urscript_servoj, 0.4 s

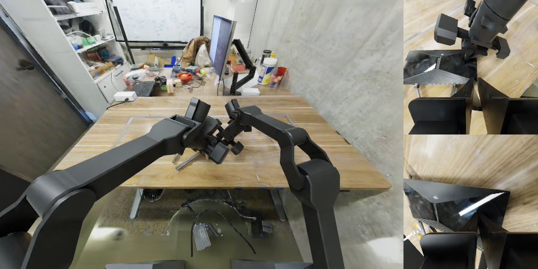R joints 15 137 116 -52 -20 59, 499 -52 41, 20 41 -89, -61 -66 -44, 0. L joints -30 102 81 -30 6 11, 406 -1 148, 50 -40 -77, -67 -74 -5, 6. Camera 84 27 539, 69 1 -72, 0 -100 -1
servoj([0.2683, 2.3825, 2.0314, -0.8999, -0.3484, 1.0308]) # right
rq_move(255) # right
servoj([-0.5173, 1.7807, 1.4182, -0.5198, 0.1054, 0.1979]) # left
rq_move(238) # left

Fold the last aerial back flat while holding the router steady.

servoj([0.2697, 2.3878, 2.0246, -0.8929, -0.3466, 1.0321]) # right
rq_move(254) # right
servoj([-0.4712, 1.6696, 1.2753, -0.6350, 0.1332, 0.2161]) # left
rq_move(237) # left
